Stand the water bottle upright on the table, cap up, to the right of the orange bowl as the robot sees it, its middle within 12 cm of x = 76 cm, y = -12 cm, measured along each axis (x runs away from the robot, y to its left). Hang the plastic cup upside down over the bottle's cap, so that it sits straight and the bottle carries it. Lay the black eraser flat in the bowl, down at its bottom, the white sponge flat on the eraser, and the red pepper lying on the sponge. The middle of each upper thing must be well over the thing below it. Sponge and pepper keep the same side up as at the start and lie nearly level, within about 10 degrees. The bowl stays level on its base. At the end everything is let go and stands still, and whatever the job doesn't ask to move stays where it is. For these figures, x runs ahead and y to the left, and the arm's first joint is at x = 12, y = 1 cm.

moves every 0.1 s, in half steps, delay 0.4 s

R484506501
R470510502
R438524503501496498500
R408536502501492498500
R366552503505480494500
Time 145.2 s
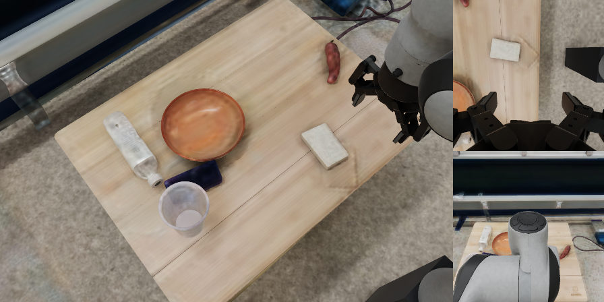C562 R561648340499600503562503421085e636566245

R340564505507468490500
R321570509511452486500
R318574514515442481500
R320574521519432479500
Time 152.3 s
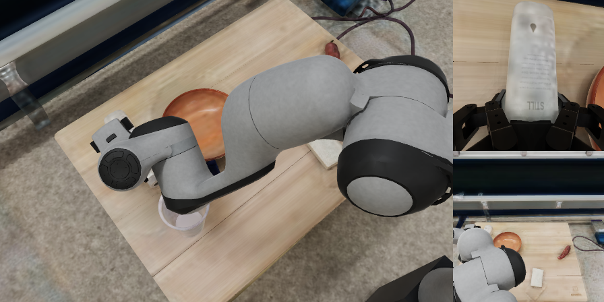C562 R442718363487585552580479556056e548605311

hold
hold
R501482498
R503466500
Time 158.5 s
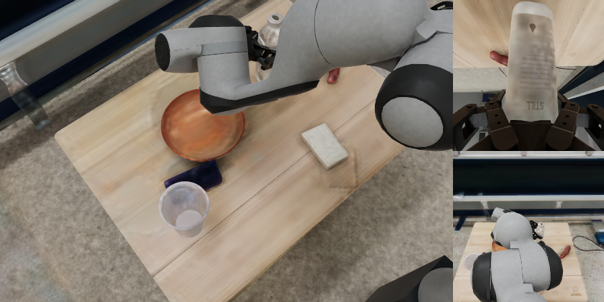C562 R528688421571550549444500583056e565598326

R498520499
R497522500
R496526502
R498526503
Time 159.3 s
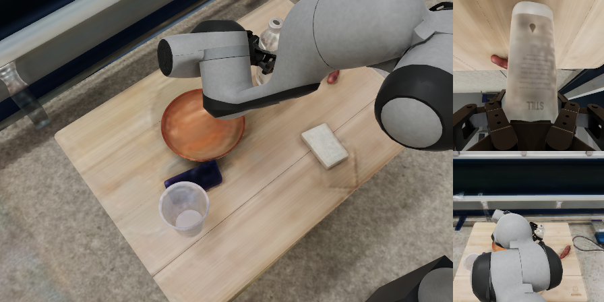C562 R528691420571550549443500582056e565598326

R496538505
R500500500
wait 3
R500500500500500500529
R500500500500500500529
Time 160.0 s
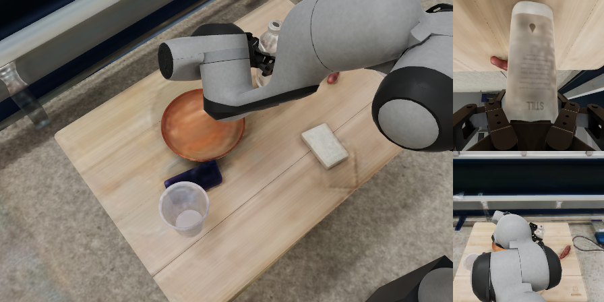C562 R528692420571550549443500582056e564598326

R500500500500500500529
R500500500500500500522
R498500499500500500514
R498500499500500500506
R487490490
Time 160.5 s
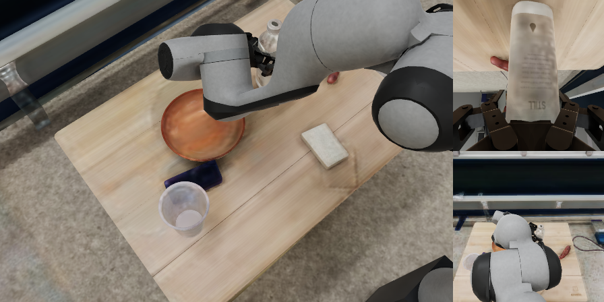C562 R528692420571550549443500582067e564598326

R475480483
R448458463
R426440446
R405428410502504504500
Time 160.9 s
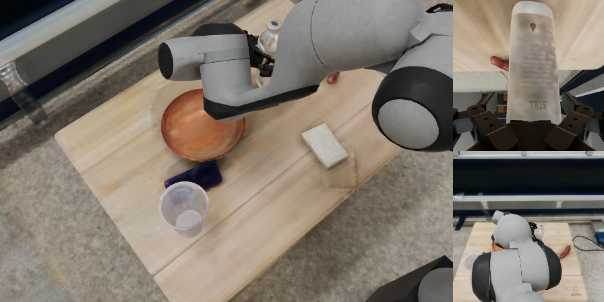C562 R528692420571550550443500582085e564598326

R394426381503508510500
R403444350511516526500
R416460330518524539500
R438478331524530551500
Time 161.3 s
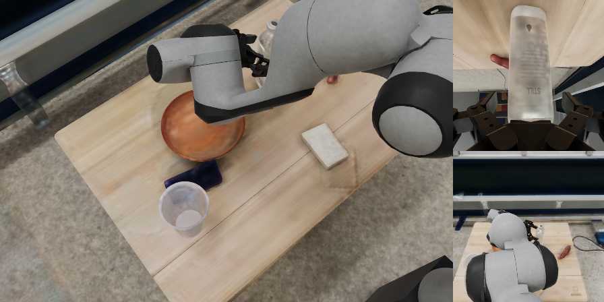C562 R521687416570549552441498581085e562597323

R460488338529532558500
R475494352533534563500
R481498364534532567500
R484498369535532570500
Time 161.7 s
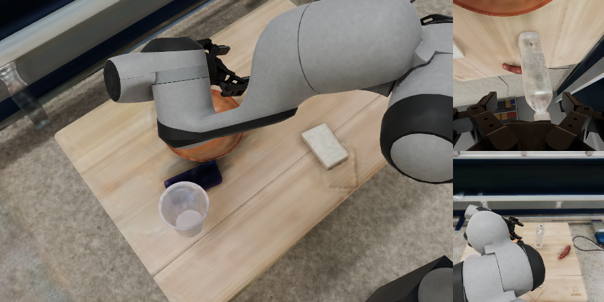C562 R504678395565555553447482583085e560592314

R484498369535532570500
R483496368535532570500
R481496367535534570500
R480494369536534568500
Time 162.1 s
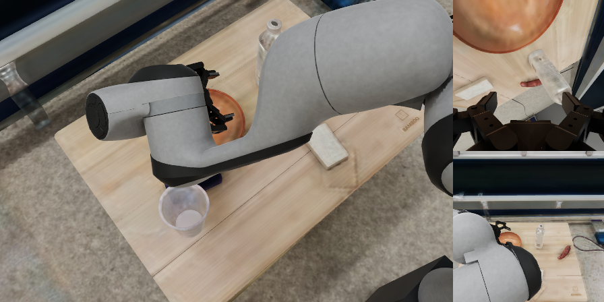C562 R496677374554564555471452583085e563582305

R479494370536532568500
R475494375539530568500
R471492380540530569500
R469492383540530569500
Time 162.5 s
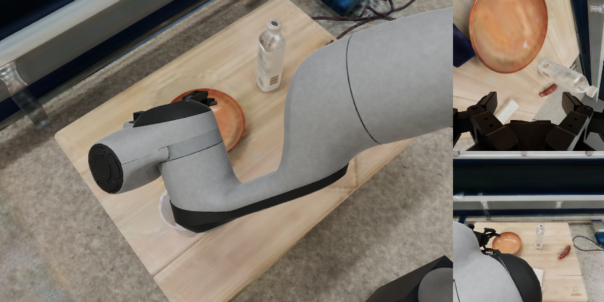C562 R491676356538569562505432573085e569574296

R468492384540530569500
R466494386540530569500
R468494387542530567500
R465500388543532566500
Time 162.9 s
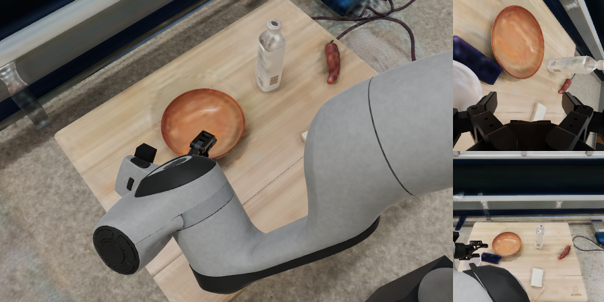C562 R486675336525566571541427554085e572570288

R462508388543532566500
R455526388543534566500
R448538387543534566500
R446574390541534564500
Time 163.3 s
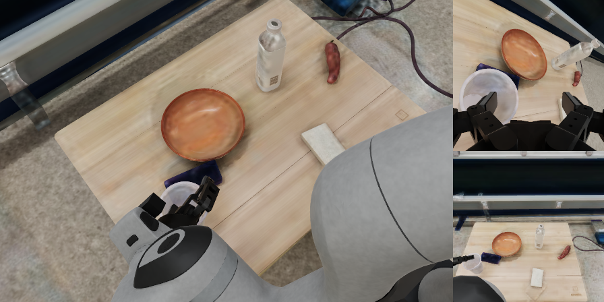C562 R481674317513558581573439531085e570570281

R443606393541536564500
R451644429536532555500
R458670463532528544500
R472660516521522529500
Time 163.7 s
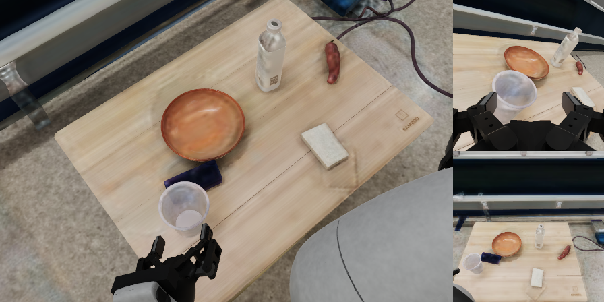C562 R477675299507543590593466509085e562576273

R481638554515518517500
R487590576508514509500
R490554578504510505500
R490530563500506503500
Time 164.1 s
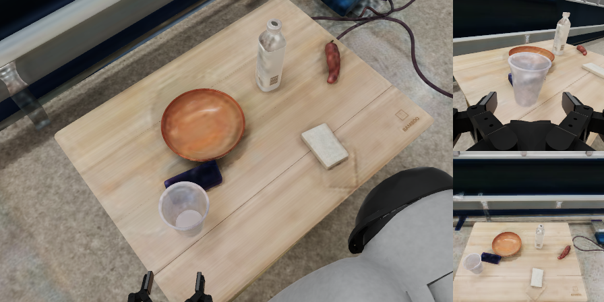C562 R472693287508530595600493494085e547592265

R492518547
R493514522
R495512506
R497512498
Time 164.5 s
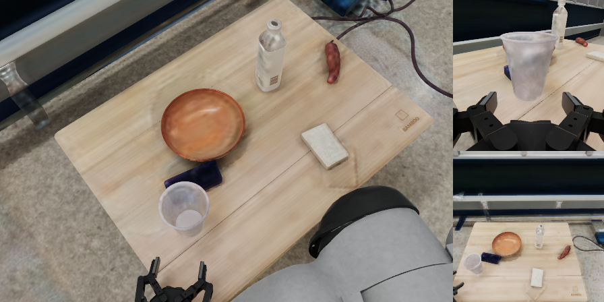C562 R472708298512525596599499488085e540604266

R495512496
R497512498
R497512498
R497512498
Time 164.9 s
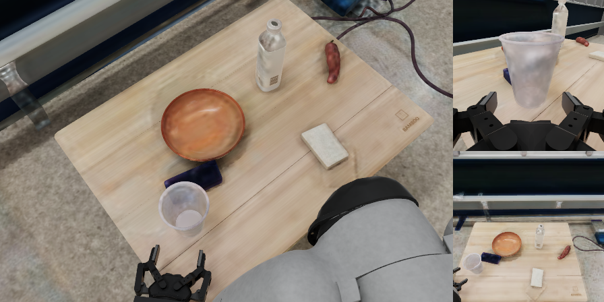C562 R472708303513526596599500487085e540604268

R497510498
R497510498
R497510498
R497510498
R497510498
R497510498
R497508498
R497504498
R497502498
R496500499
R496500499
R497504513
